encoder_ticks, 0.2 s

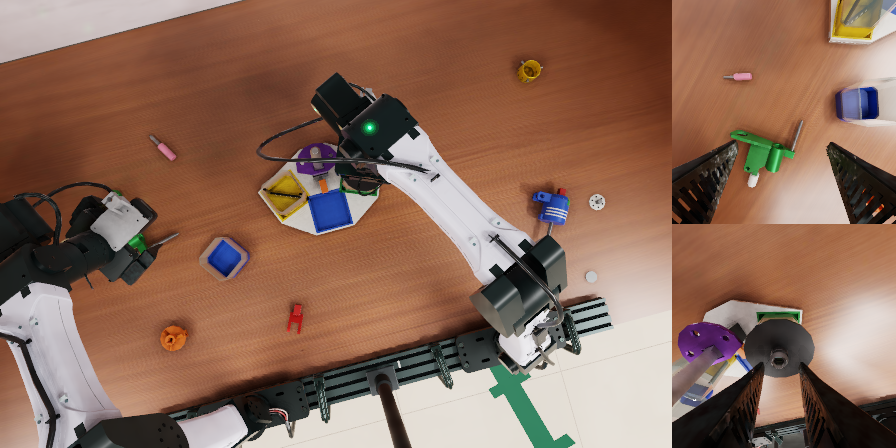R joints 26 125 112 -78 -1 49, 376 -65 111, -2 -1 -100, -39 -92 2, 37. L joints 23 108 86 -61 22 83, 374 338 125, 28 -32 -91, -86 -50 -9, 93. Camera 263 22 888, 4 -1 -100, -26 -97 0
2339,3474,3320,1160,2038,2600,37,2310,3273,3030,1352,2304,2987,93

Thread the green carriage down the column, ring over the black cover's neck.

2342,3471,3341,1151,2037,2598,38,2338,3423,3208,1261,2158,3181,94
